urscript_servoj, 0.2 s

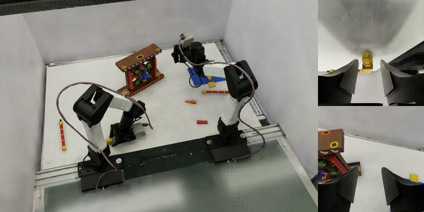R joints 16 88 51 27 -1 0, 457 -178 220, 95 27 -17, 27 -96 0, 49. L joints -51 93 41 -55 -9 31, 119 230 21, -6 32 -95, -99 -12 2, 46. Camera -595 162 1148, 61 -14 -78, -22 -98 0
servoj([0.2708, 1.5283, 0.8866, 0.4690, -0.0128, 0.0065]) # right
rq_move(108) # right
servoj([-0.8978, 1.6171, 0.7185, -0.9593, -0.1580, 0.5477]) # left
rq_move(116) # left

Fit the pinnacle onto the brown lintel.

rq_move(104) # right
servoj([-0.8949, 1.6123, 0.7126, -0.9271, -0.1607, 0.5498]) # left
rq_move(118) # left
